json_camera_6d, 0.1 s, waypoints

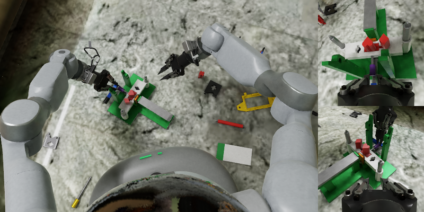R 7 -123 1178, -64 37 68, -29 -93 23, 26. L -178 -81 1235, 52 21 83, -49 87 9, 13. Camera 1261, 0 -24 -97
{"right": {"position": [0.007, -0.123, 1.178], "rotation": [-0.716, 0.049, -0.696, -0.288, -0.929, 0.232], "gripper": 0.026}, "left": {"position": [-0.178, -0.081, 1.235], "rotation": [0.701, 0.448, -0.554, -0.488, 0.869, 0.086], "gripper": 0.013}}

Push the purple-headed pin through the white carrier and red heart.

{"right": {"position": [0.008, -0.124, 1.178], "rotation": [-0.716, 0.048, -0.696, -0.288, -0.929, 0.232], "gripper": 0.025}, "left": {"position": [-0.184, -0.085, 1.236], "rotation": [0.705, 0.447, -0.551, -0.484, 0.871, 0.086], "gripper": 0.025}}
